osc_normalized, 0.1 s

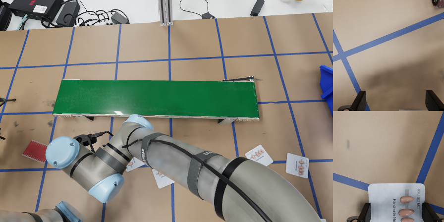R 294 256 5, 0 0 -100, 32 -95 0, 72. L 382 645 62, 0 0 -100, 94 -35 0, 79. Camera 173 -22 811, 41 4 -91, -2 -100 -5

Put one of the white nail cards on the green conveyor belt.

[0.003, -0.001, 0.028, 0.000, 0.000, 0.000, -0.43, 0.000, 0.000, 0.000, 0.000, 0.000, 0.000, -0.80]
